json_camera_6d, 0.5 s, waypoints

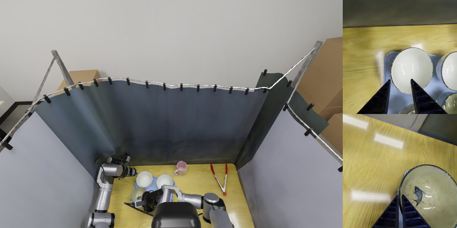R -210 609 1141, -66 48 58, -21 -86 47, 8. L -269 439 1232, 32 35 88, 95 -15 -28, 35. Camera 1333, -3 -69 -72
{"right": {"position": [-0.210, 0.609, 1.141], "rotation": [-0.724, -0.186, -0.664, -0.208, -0.860, 0.467], "gripper": 0.008}, "left": {"position": [-0.269, 0.439, 1.232], "rotation": [-0.037, -0.924, 0.381, 0.947, -0.155, -0.283], "gripper": 0.035}}

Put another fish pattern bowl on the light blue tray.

{"right": {"position": [-0.212, 0.638, 1.169], "rotation": [-0.725, -0.173, -0.667, -0.227, -0.854, 0.468], "gripper": 0.022}, "left": {"position": [-0.269, 0.439, 1.232], "rotation": [-0.037, -0.923, 0.382, 0.947, -0.155, -0.282], "gripper": 0.036}}
